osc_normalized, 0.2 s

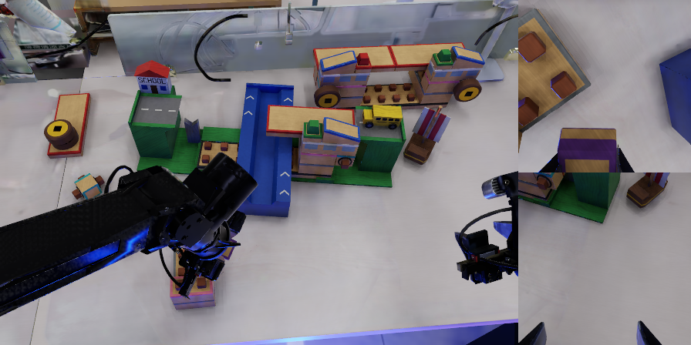R 259 -311 178, 68 19 -71, 26 -96 0, 53. L 287 43 79, 28 -15 -95, 85 -42 32, 31. Camera -2 0 710, 56 -2 -83, -2 -100 1

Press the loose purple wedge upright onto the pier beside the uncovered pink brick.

[0.000, 0.000, 0.000, 0.000, 0.000, 0.000, -0.24, 0.035, 0.094, 0.047, -0.298, 0.276, 0.300, 1.00]
